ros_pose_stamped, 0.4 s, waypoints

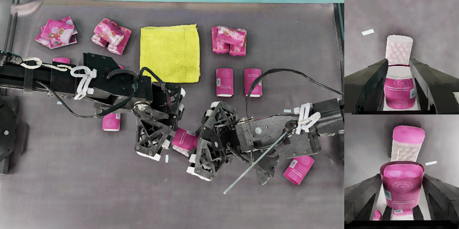R -20 -43 74, 12 35 -93, -94 34 0, 41. L -2 12 69, -9 -22 -97, 94 -33 -1, 21. Camera -169 6 806, 28 1 -96, 2 -100 0
right_pose: {position: {x: -0.0203, y: -0.0431, z: 0.0736}, orientation: {x: -0.565, y: 0.804, z: 0.107, w: 0.153}}
right_gripper: {position: 0.0412}
left_pose: {position: {x: -0.0023, y: 0.0122, z: 0.0688}, orientation: {x: 0.810, y: 0.573, z: -0.102, w: 0.067}}
left_gripper: {position: 0.0205}

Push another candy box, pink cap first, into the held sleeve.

right_pose: {position: {x: -0.0203, y: -0.0430, z: 0.0736}, orientation: {x: -0.565, y: 0.803, z: 0.107, w: 0.153}}
right_gripper: {position: 0.0302}
left_pose: {position: {x: -0.0004, y: 0.0169, z: 0.0712}, orientation: {x: 0.812, y: 0.570, z: -0.103, w: 0.068}}
left_gripper: {position: 0.0201}
